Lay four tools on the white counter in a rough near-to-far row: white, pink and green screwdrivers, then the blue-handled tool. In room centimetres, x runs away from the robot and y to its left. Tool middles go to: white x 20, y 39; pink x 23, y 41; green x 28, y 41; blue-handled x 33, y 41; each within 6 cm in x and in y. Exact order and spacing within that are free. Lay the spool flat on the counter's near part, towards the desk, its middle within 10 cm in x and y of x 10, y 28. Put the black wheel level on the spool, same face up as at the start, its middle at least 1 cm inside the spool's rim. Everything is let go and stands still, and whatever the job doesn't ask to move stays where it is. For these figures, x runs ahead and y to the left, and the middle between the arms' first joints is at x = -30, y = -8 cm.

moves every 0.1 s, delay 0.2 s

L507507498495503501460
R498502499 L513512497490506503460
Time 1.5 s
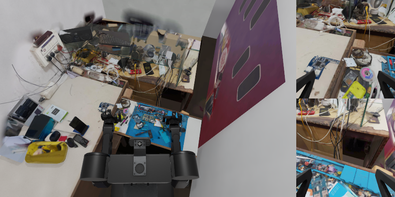C561 R549796382498540592600499502100e562789262 L436791383501536593600500499100e424790263

R498502499 L525521495482512505460
R499502499 L532527494476516507461
L533530496474518508477
L535534495472519508492
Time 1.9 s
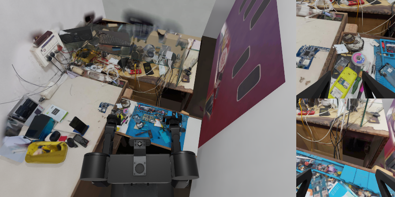C561 R549796382498540592600499502100e562789262 L446801378512561578598503483034e423789267

L529532497475516508500
L522529499479513506500
L511523500485509504500
L505519501490506503500
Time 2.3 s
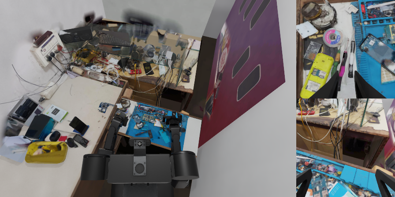C561 R549796382498540592600499502100e562789262 L460814375520586546591501458025e421788279

L500510501495503501500
L498504502
L497499503
L496499503
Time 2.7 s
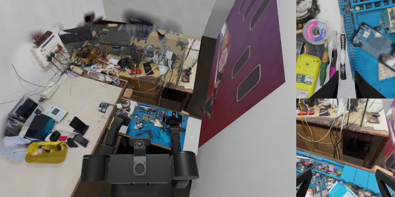C561 R549796382498540592600499502100e562789262 L462819375521590537588499453025e421788285

L496499503
L496499503
L496499502
L498499501
hold
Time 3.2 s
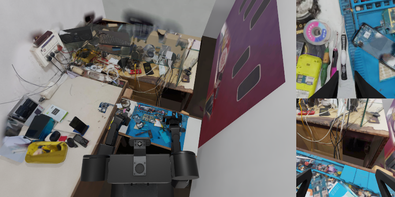C561 R549796382498540592600499502100e562789262 L461819375521590538588499453025e421788285

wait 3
L500507500
L501514501500501500500
L499517499
L498516499
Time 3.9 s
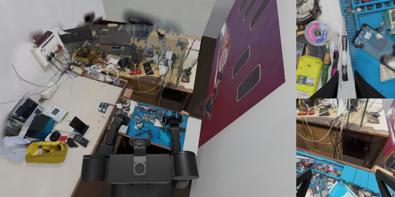C561 R549796382498540592600499502100e562789262 L462820376522590538588499452025e420787285

L498509499
L498505498
L499502499
L499502499
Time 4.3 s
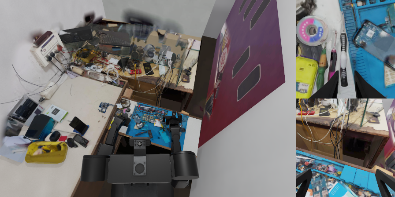C561 R549796382498540592600499502100e562789262 L462824376522590537588498452025e420787285

L499502499
L499501499
L499502499
hold
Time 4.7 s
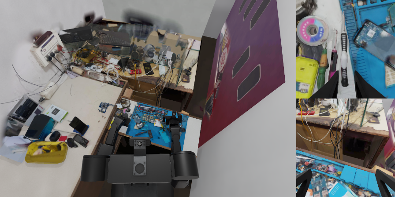C561 R549796382498540592600499502100e562789262 L461824376521590537588499452025e420787285

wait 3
L500504500
L501508500500501500500
L501510499
L500509499
L499507499
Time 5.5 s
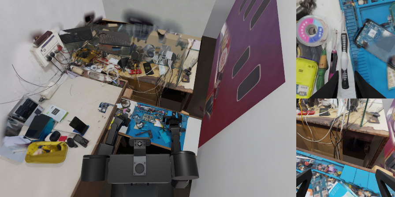C561 R549796382498540592600499502100e562789262 L462826376522590537587499451025e420787285

L500505499
L500503499
hold
hold
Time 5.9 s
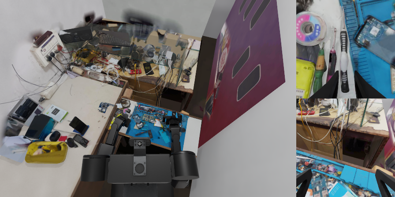C561 R549796382498540592600499502100e562789262 L461828376522590537587499451025e420787285

hold
L500501500500500501476
L500501500500500501476
L500500500499500500489
L500500499499500500489
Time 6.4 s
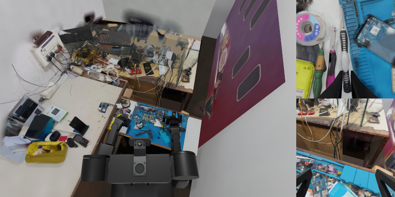C561 R549796382498540592600499502100e562789262 L461828376521590537587500451013e420787285

L500501500500500499489
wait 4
L499492499
L499484499
L489469503501493500490
L479458506503487500490
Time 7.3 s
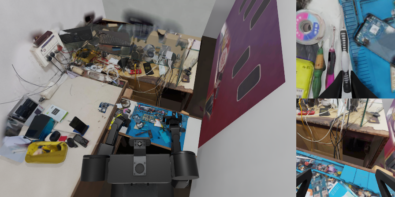C561 R549796382498540592600499502100e562789262 L461828374521592534587499451013e420787285

L461460510505475499490
L447470508505465499490
L440485503503461499490
L446492502502462498490
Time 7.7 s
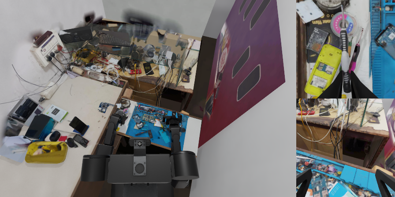C561 R549796382498540592600499502100e562789262 L442816378505591540599502484013e421788284

L446495503502462498490
L443496505502462498490
L444498508502463498490e512498522
L445500510502463498490
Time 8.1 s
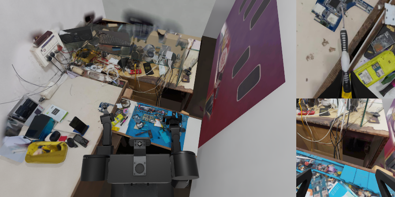C561 R549796382498540592600499502100e562789262 L416815377482591537592502540013e425789284

L454508508501469499490
L464515507501474498490
L483522504499485498490
L495525503499494498490
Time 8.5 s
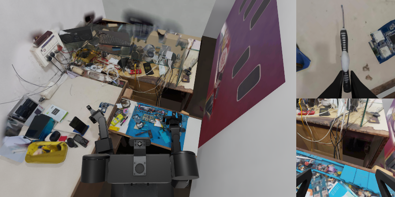C561 R549796382498540592600499502100e562789262 L393817379466590527563500577013e427787292

L504520501
L508513501500499497490
L510507504
L510505504
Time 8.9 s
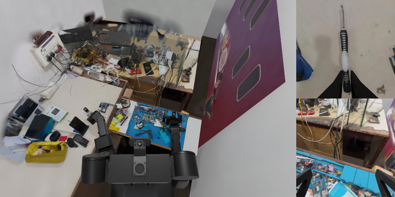C561 R549796382498540592600499502100e562789262 L389825379464590524559502581013e427787295

L510502504
L509499505
L509498505
L509498505
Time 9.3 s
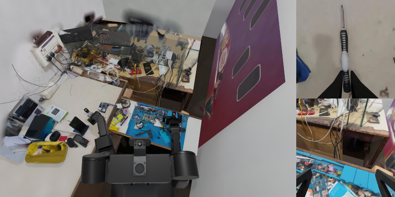C561 R549796382498540592600499502100e562789262 L390827379464591523559503581013e428787295

L507498504
L503498503
L500498501
L501498501
